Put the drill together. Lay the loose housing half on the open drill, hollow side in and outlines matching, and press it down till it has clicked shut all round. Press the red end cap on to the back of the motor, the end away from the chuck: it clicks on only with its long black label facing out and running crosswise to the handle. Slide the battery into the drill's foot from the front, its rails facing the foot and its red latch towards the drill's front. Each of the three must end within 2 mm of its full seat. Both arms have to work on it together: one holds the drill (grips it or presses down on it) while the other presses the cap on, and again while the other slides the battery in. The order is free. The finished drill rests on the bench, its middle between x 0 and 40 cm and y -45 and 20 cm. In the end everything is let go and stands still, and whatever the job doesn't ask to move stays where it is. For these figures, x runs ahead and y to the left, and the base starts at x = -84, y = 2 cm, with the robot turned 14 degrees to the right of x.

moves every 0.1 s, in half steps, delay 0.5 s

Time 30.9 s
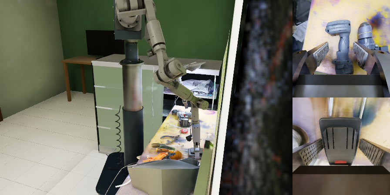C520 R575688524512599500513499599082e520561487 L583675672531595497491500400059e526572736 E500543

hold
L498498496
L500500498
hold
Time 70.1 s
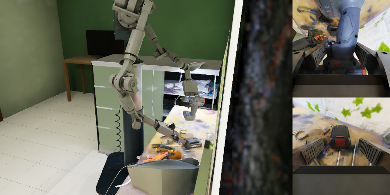C520 R560676547581556518523497403079e471570497 L581644591506564423598511517063e538568713 E500543

R516510503
R514510503
R512508505
R510506503
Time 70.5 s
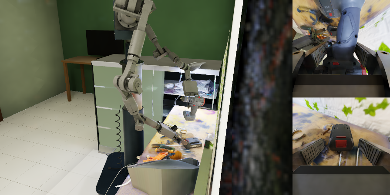C520 R563680549581556517523497403079e476572500 L581644591506564423598511517063e538568713 E500543

R510506503
R510506503
R508504501
R506504502
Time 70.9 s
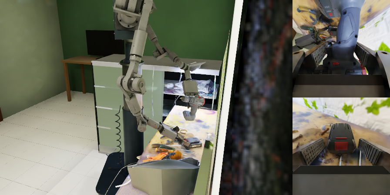C520 R566682550581556517523497403079e479573502 L581644591506564423598511517063e538568713 E500543

R506504502
R506504502
R506504502
R506502502
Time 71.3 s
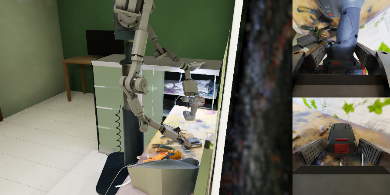C520 R568683550581556517523497403079e482574504 L581644591506564423598511517063e538568713 E500543

R504502502
R504504502
R504504502
R504502502
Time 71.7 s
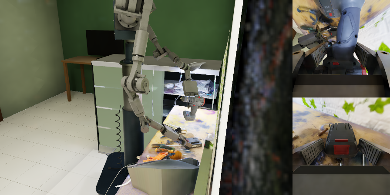C520 R569684550581556517523497403079e483574505 L581644591506564423598511517063e538568713 E500543

R504502502
R504502502
R504502500
R504502500
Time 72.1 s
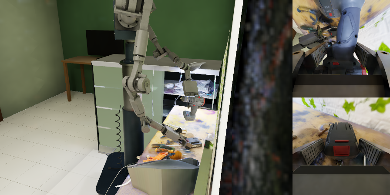C520 R570685551581556517523497403079e484575506 L581644591506564423598511517063e538568713 E500543

R504504502
R504504502
hold
hold
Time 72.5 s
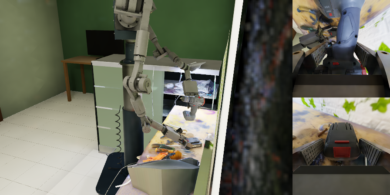C520 R571685551581556517523497403079e485575506 L581644591506564423598511517063e538568713 E500543

hold
hold
hold
R500500500502500502460
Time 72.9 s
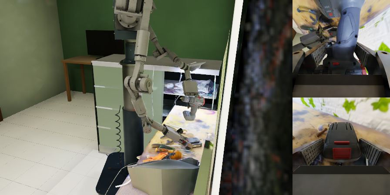C520 R571686551581556517523497403079e486575507 L581644591506564423598511517063e538568713 E500543

R500500500502500502460
R500500500500500500460
R500500500500500500460
R500500500500500500460
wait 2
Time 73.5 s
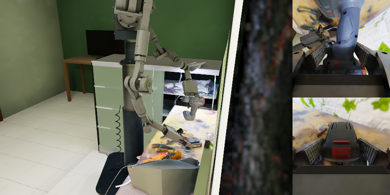C520 R571686551581556518522498403075e486575507 L581644591506564423598511517063e538568713 E500543

R498488500
R496476498
R494472496
R494474496
R494474496
R494474496
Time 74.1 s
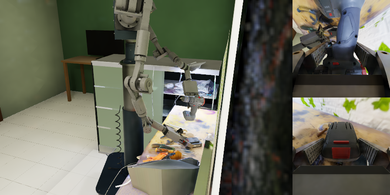C520 R571685552581556518523498403075e485574506 L581644591506564423598511517063e538568713 E500543

R496480498
R496480498
R494476498
R494474496
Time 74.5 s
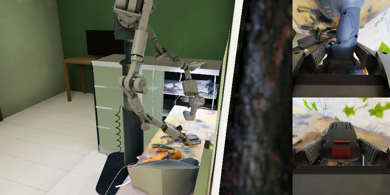C520 R569679551580557518523498403075e479573501 L581644591506564423598511517063e538568713 E500543

R496472496
R494472496
R494474496
R496482496
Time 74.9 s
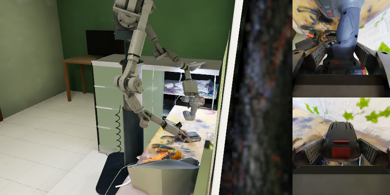C520 R569674551581556518523498403075e474571498 L581644591506564423598511517063e538568713 E500543

R498492498
hold
hold
hold
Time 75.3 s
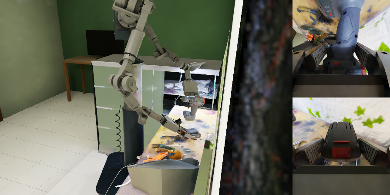C520 R568668551581556518523499403075e469570496 L581644591506564423598511517063e538568713 E500543

R489500519504500502490e492500506
R458498571516498507490e466502528
R428492623531498514490e437500552
R405482650537500520490e416496573
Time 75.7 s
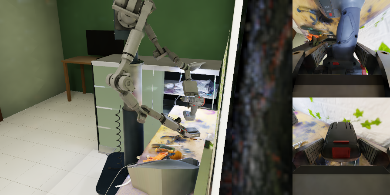C520 R567667550581557518523499403075e465569497 L581644591506564423598511517063e538568713 E500543

R405472650536504524490e407488588
R416470630532508524490e412480594
R434474598525512522490e425476587
R454482561515510517490e444476572
R476488534509508511490e469484544
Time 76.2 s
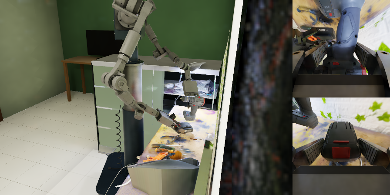C520 R553665574574559531524520405075e456568506 L581644591506564423598511517063e538568713 E500543

R493496508e487494519
hold
hold
hold
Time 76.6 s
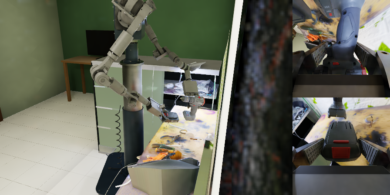C520 R538660597566564539513541410075e441565522 L581644591506564423598511517063e538568713 E500543

hold
R512504505
R523506509
R525506508502498498490
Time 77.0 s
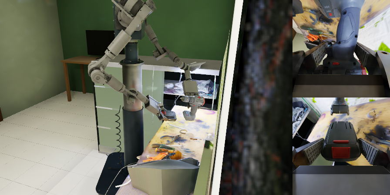C520 R537660597566565538510542410075e438563526 L581644591506564423598511517063e538568713 E500543

R523506509e524514498
R523506509
R520506507
R518504507
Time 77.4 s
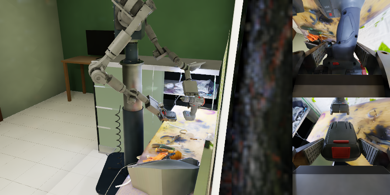C520 R539661598565566538509542410075e439564527 L581644591506564423598511517063e538568713 E500543

R514504507
R514504505
R512502505
R510502503
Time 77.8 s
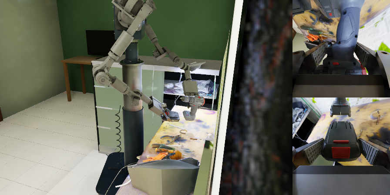C520 R544662599566565539511543410075e443567527 L581644591506564423598511517063e538568713 E500543

R510502503
R510502503
R508502503
R508502501
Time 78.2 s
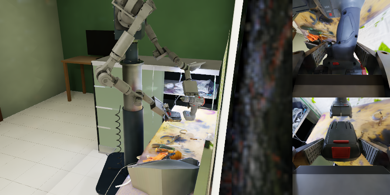C520 R547663601566565539510543410075e446568529 L581644591506564423598511517063e538568713 E500543

R508500501
R506500502
R506500502
R506502502
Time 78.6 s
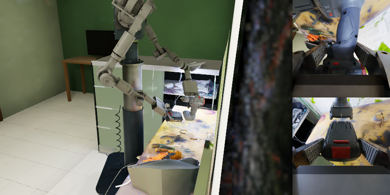C520 R549663601566565539511543410075e447569529 L581644591506564423598511517063e538568713 E500543

R506502502
R504500502
R504500502
R504502502
